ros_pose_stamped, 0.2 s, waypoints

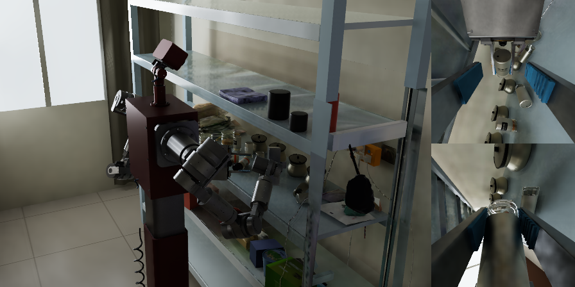R 465 49 118, 43 85 -29, -15 -25 -96, 39. L 362 63 128, 89 -46 -2, -15 -25 -96, 60. Base. Camera -498 -1501 863, 39 85 -34, 91 -42 0
right_pose: {position: {x: 0.4648, y: 0.0485, z: 0.1176}, orientation: {x: -0.780, y: 0.194, z: -0.132, w: 0.580}}
right_gripper: {position: 0.0389}
left_pose: {position: {x: 0.3617, y: 0.0634, z: 0.1279}, orientation: {x: -0.458, y: 0.546, z: -0.646, w: 0.273}}
left_gripper: {position: 0.0603}
base: {forward: 0.0000, left: 0.0000, turn_left: 0.000}

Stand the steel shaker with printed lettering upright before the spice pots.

right_pose: {position: {x: 0.4650, y: 0.0483, z: 0.1174}, orientation: {x: -0.780, y: 0.194, z: -0.132, w: 0.580}}
right_gripper: {position: 0.0279}
left_pose: {position: {x: 0.3998, y: 0.0430, z: 0.1243}, orientation: {x: -0.459, y: 0.544, z: -0.648, w: 0.272}}
left_gripper: {position: 0.0602}
base: {forward: 0.0000, left: 0.0001, turn_left: 0.000}
